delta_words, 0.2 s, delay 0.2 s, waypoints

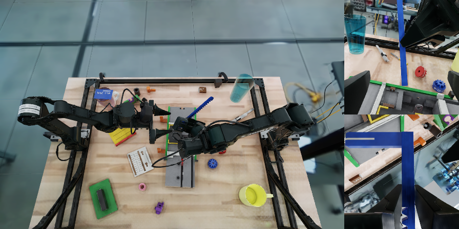R 64 744 316, -35 57 74, -83 -56 5, 12. L -19 753 311, 98 16 6, 9 -16 -98, 81. Camera 937, -1 91 42, 100 1 0

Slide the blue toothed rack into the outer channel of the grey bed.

R down 1 near 1 tipaway 0 close 12 L right 17 down 9 away 6 tipnear 1 tipright 4
